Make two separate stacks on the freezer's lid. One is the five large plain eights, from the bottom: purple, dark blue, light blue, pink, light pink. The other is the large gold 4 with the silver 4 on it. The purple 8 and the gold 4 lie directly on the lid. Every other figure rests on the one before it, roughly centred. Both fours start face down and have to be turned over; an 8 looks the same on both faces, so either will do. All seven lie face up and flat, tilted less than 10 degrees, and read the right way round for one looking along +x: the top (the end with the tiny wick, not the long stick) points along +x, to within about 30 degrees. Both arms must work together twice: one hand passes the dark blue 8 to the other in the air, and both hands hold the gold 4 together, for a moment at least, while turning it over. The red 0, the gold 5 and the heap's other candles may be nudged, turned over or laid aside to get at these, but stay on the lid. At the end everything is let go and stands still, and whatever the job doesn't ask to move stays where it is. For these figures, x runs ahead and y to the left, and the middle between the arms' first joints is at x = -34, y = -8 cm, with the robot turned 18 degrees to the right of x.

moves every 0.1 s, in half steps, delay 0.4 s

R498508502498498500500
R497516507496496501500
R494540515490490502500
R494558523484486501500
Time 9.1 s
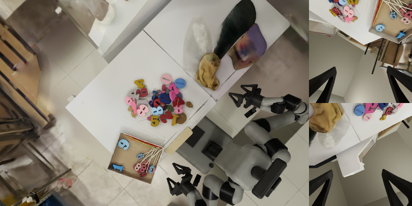C587 R600755279441564549420462453090e693782249 L519756181442565549473542413089e568783095

R492566528480484501500e499526492
R492564526482482503500e496524499
R492556524485484505500
R494554525485486505495
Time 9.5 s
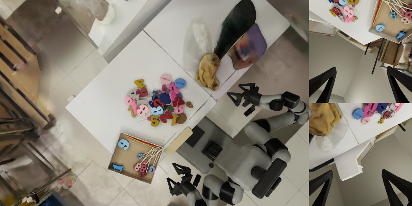C587 R599760281438566543423459451090e694784248 L519756181442565549473542413089e568783095

R492564528482484503495
R492564526482482501500
R492562524482482501500e483512521
R489564522484482501500e480512526
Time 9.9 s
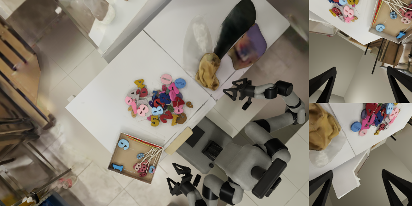C587 R597773286432569526430451448089e693787248 L519756181442565549473542413089e568783095

R490554526487484504500
R491550530485484505500
R488560526482482503500
R488554524486482502500
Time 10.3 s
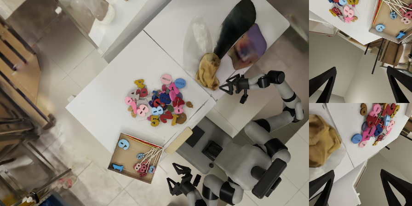C587 R595789291430571506437443447085e692789251 L519756181442565549473542413089e568783095

R477550520490480500494
R464546514493478497494
R471524509500484498500
R460502503508488497500
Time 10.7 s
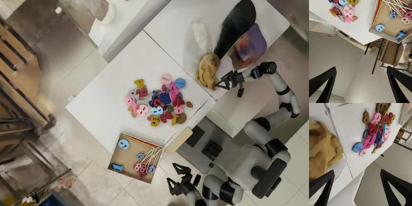C587 R594802296428568488445434449085e688789256 L519756181442565549473542413089e568783095

R440504492511484492500e473452545
R445508487511486490500e478448540
R445492487517486491500
R437492484521488490500
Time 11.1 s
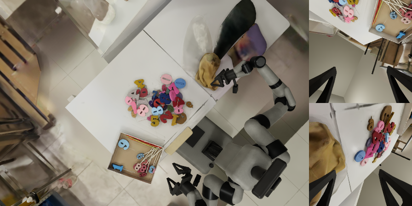C587 R588812298432569476450432446079e681787264 L519756181442565549473542413089e568783095

R431490475520484488500
R456484493515492493500e472454527
R455480497517494495500
R443492489521490490500
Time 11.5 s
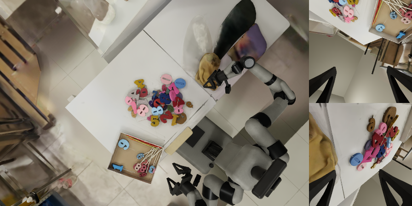C587 R577814294439575475451439437079e676779272 L519756181442565549473542413089e568783095

R428492480520486488500
R449478496514492498500
R450480494514492498500
R445496485516490489500
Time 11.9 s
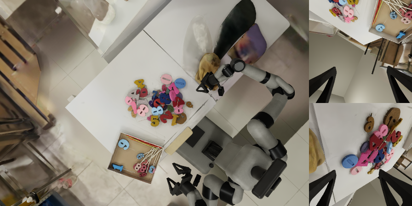C587 R567815290447582478452450428079e668772277 L519756181442565549473542413089e568783095

R428498471518484489500
R449482488514490498500
R452484492513492496500
R445498487518490489500
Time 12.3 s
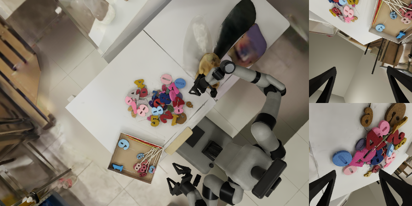C587 R556814287454587483454460421079e657772280 L519756181442565549473542413089e568783095

R428498469518484489500
R450486482512490496500
R451488488513492496500
R447498488516490489500
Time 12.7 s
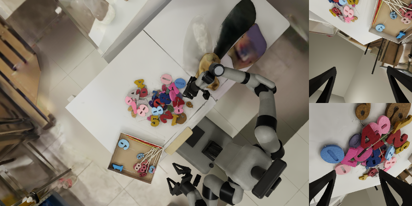C587 R546814284461591488458471414079e644771281 L519756181442565549473542413089e568783095

R437498472516486489500
R450488480513490496500
R462490488512492496500
R470500493511492492500e457472485
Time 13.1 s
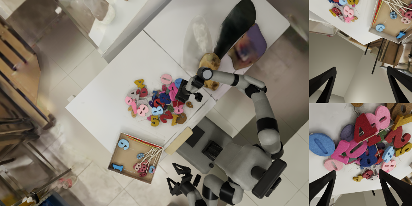C587 R535814280467594494462481409079e630768280 L519756181442565549473542413089e568783095

R472502490509494492500e459472485
R471492487506494497500
R479492493506496499500
R485498494506496497500
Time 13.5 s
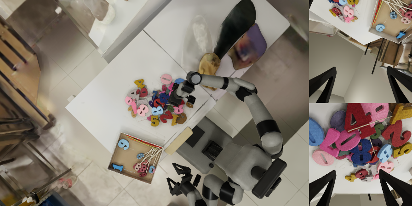C587 R526814277473596500468491406079e618765277 L519756181442565549473542413089e568783095

R488498498506496497500
R486496498506496497500
R485498496506496497500e482476489
R488498498506498499500e484472490
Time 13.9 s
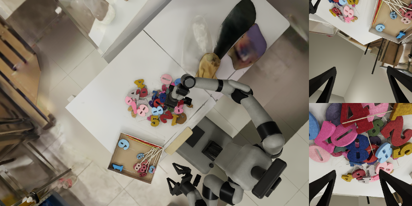C587 R521814274475597502470495405079e611762274 L519756181442565549473542413089e568783095

R489494498
R494494503
R498498502
R498498502
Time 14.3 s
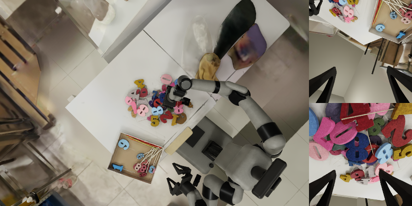C587 R519814274478597505473498404079e607760272 L519756181442565549473542413089e568783095

R499496504
R499498504
hold
hold
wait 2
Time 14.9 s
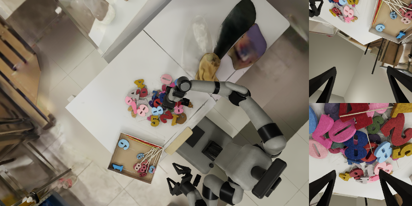C587 R518814273477597505474499404079e607758272 L519756181442565549473542413089e568783095

R498508502
R496518503
R494538503 L494506503502502500500
R494560499500500498500 L489512506504506497500
R495570497499500496500e490534489 L473528511510512496500e501522506
R495566495500500498500e490528489 L462540514515516493500e503528506
R493546497 L458544517517520495500
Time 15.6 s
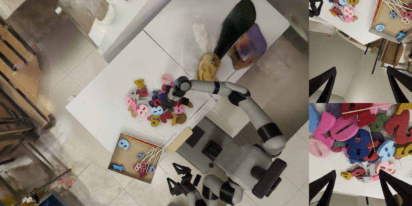C587 R517815275476597507472501404079e606760271 L519756182442565549473542413089e568783095

R493532495 L459542521517522495500
R493524493 L458540515515518493500
R495522495e491496493 L460538515515518493495
R497520496e491490495 L457544519517520493495
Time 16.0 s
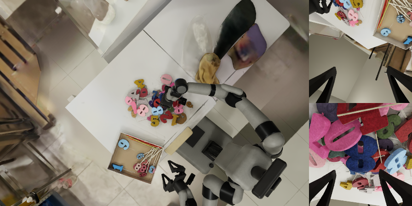C587 R517827277478597509471502404079e604766270 L513763185450563559467549419089e568787096

R498514500 L458540517515518495500
R494504503 L461538519515520495500
R493504495 L457538521517522495500
R495506495 L459538519513520496500
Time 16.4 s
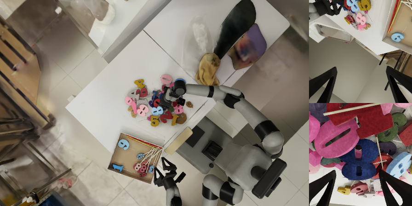C587 R516833276477597508471501404079e603768268 L505773189462557573459560431086e566789097

R497504496e496484499 L463534520513520496500
Re496480499 L459538523515522495500e453492522
L461538519513518496500e455490522
R498494500500500500460 L466528526511512494495
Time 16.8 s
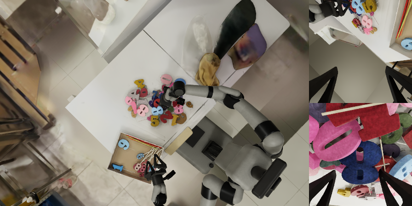C587 R515834277477597509472502404079e603767268 L496783192476550583453569445085e560789099

R502500500498500498460 L465528534509508490495
R502502500500500498460 L483532543498498486500
R504502499500500498460 L495522545489486486500
R500500500500500500460 L513512555485480484500
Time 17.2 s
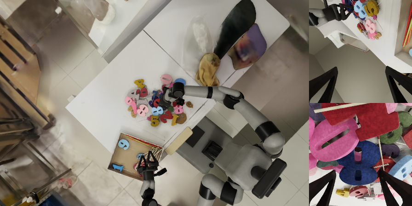C587 R514834276477597509472502404071e602766268 L488792197490542590451577459083e553787102

R498498500500500500460e495482497 L522518557483476481500
R490494504e486478490 L525522555480474479500
R483488509 L525528553478474477500
R475480506 L527524554480476479500
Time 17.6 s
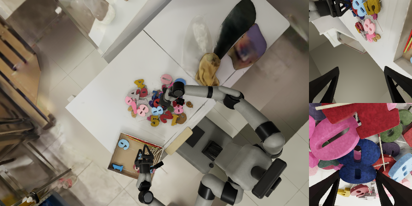C587 R514834276477597508471501404063e602765267 L485798205489545589461580455079e547782104

R472476505 L523516555481476481500
R470472503 L523512555479474483500
R470472503 L521510553479474483500
R478464500 L519496556479476485500
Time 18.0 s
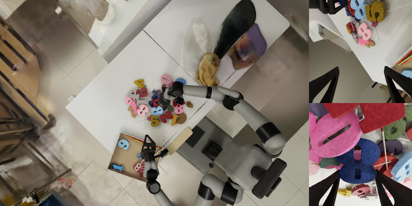C587 R513834278478597508470501404063e599762266 L489803216480558579485577439079e544778104

R483454497 L513486565484474487500
R506442501490500504490e512458508 L522484573489476484500
R527436506487500504490e537456530 L521496565487474484500
R525456518492502503490 L507494541494484491500
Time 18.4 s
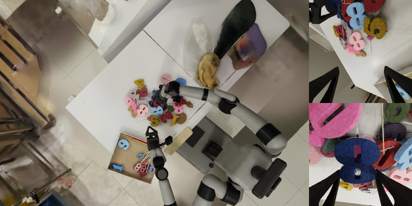C587 R509829280478597508470501405063e594759262 L494811226477574563511566426079e536768111

R535464527493504505490 L508492535495488493500
R549462512485502505490 L505504532488482490500
R556460521485504505490 L517506542489484486500
R562458530485506505490 L513502542492484487500e484494563
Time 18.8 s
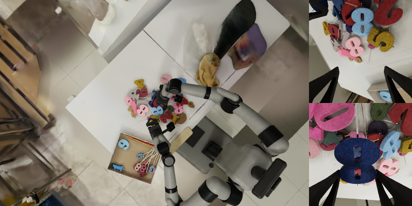C587 R510819279476597501471494404063e596753263 L498812237476583549532555423079e533781125

R564458520483504505490e568468531 L509502541490482489500e483482566
R563460516481502505490e565468526 L513502540488482488500
R562454518481504507490 L513500542488482488500
R560452516479504508490 L515502544488482488500
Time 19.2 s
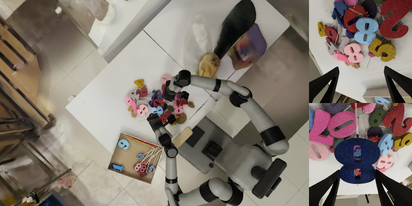C587 R519812281472596490470481407063e606749270 L500814243478589540545546424079e531785136

R559458514481504507490 L517506542490484488500e491464568
R536476508488502504490 L511498527495492493500e488456538
R532480507488502502490 L505494528493490495500
R533478501486500502490 L506502534490484491500
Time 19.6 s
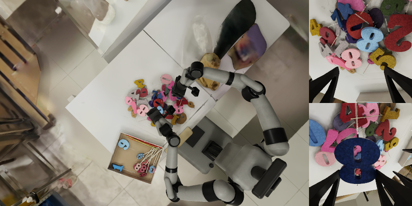C587 R531804283469592477469467411063e619744275 L502817250482594529560534427079e528782149

R537476506487502504490 L520508537490486488500
R529480505490502504490 L519502529494492491500e501464544
R520488501492500501490e516484497 L508500523495492495500e498454537
R512490498e508484497 L501496520495490497500
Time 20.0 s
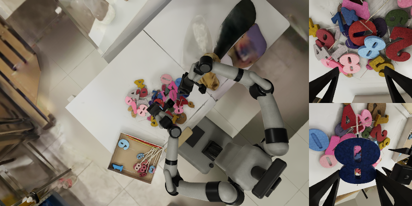C587 R539799285466589469469458415063e627742278 L503818256486597521569525432079e527776159

R509490503498500502490 L506496521495492497500
R506488509 L513502520495496495500
R507490507 L513506516495494493500e505470530
R502494500 L508502509497496496500e501464518
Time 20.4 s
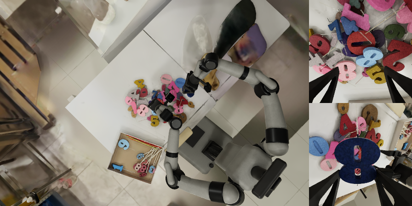C587 R545796284465585462469451419063e631741278 L506820260490599514576516437079e528771168

R500494500 L500494512498496500500
R498496500 L502496514498494498500
L506500511
R498496500 L507500507e502484510
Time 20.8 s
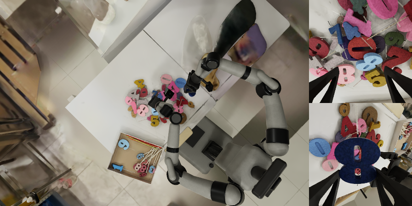C587 R546795286464585462469450419063e633740278 L508821263494599510579511440079e529768174

R498496500e499490496 Le501484506
Re499490496 L496498501
R498496502
hold
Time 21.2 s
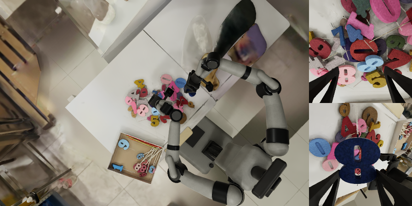C587 R546795286464585462469450419063e633740278 L508821265494599509581510442079e530765177

hold
hold
hold
hold
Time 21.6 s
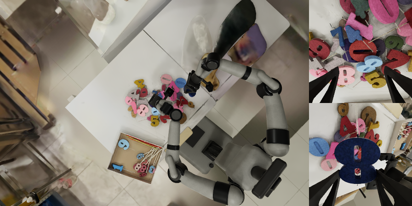C587 R546794285464585461470450419063e633739278 L508821265495599509581509442079e530763177

hold
hold
L500510500
L502522502500498498500
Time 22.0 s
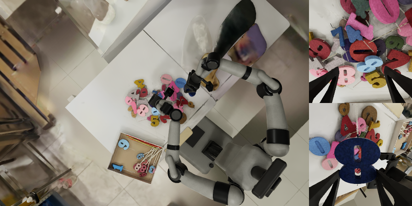C587 R546794286464585462469451419063e633739278 L508821265495599509581510442079e530763177

L507548503499496496500
L511568506501496494500
L511568504501498494500
L507558505e510524511
L503540508e508514511
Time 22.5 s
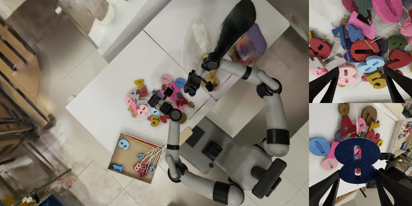C587 R546794286464585462469450419063e633739278 L507823266494599509581510443079e530764178

L505532507
L509524507
L507520503
L504510501
